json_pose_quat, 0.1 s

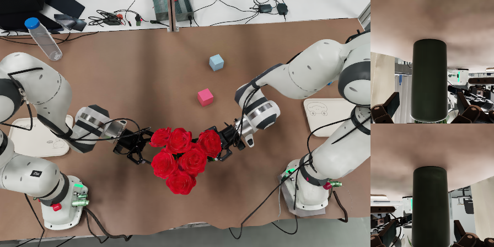R 102 -81 127, -38 86 -34, -92 -40 0, 88. L 108 120 127, -43 -83 -34, 89 -46 -1, 89. Camera -224 12 1085, 44 -2 -90, -7 -100 -1
{"right": {"position": [0.102, -0.081, 0.127], "rotation": [0.314, -0.685, 0.448, 0.482], "gripper": 0.088}, "left": {"position": [0.108, 0.120, 0.127], "rotation": [0.297, 0.698, 0.427, -0.492], "gripper": 0.089}}

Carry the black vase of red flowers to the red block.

{"right": {"position": [0.100, -0.080, 0.127], "rotation": [0.314, -0.684, 0.448, 0.482]}, "left": {"position": [0.107, 0.120, 0.126], "rotation": [0.297, 0.698, 0.428, -0.492]}}
